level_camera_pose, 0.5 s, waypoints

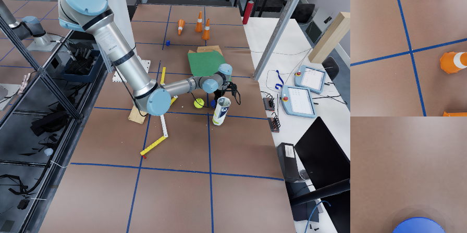R 285 975 792, 0 100 0, -8 0 -100, 73. L 187 750 1929, 11 99 2, -28 5 -96, 87. Camera 995, 0 82 57, 100 0 0
R571744448500600500492500400073 L547687732511599502472505404087

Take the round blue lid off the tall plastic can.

R571746448500600500492500400087
